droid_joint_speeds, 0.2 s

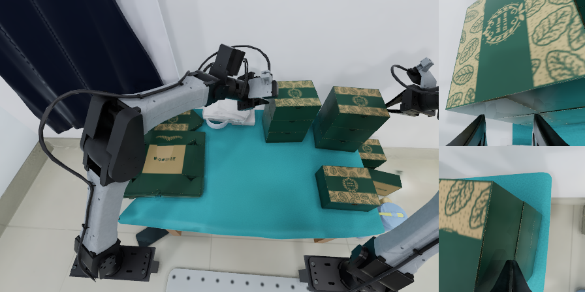R joints -31 116 107 -66 -34 -27, 429 -461 172, 48 37 -80, 10 -92 -37, 0. L joints -34 128 108 -15 27 56, 466 -102 176, 35 -79 -51, -84 -3 -54, 36. Camera -22 6 623, 55 5 -83, 5 -100 -3

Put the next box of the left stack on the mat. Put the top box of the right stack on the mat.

[0.09, -0.03, -0.04, 0.04, -0.02, -0.02, 1.00, -0.04, 0.19, 0.33, -0.16, 0.05, 0.03, 0.64]
